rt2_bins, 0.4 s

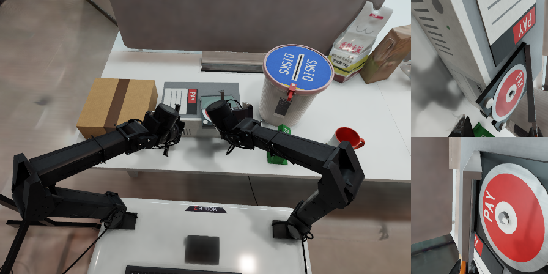R 361 -32 200, 86 12 -49, -49 -6 -87, 4. L 286 98 179, 67 -28 -69, 64 -27 72, 0. Camera -186 -9 864, 54 3 -84, 6 -100 1

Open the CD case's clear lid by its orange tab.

0 127 128 128 128 128 128 255 128 128 128 128 128 128 255
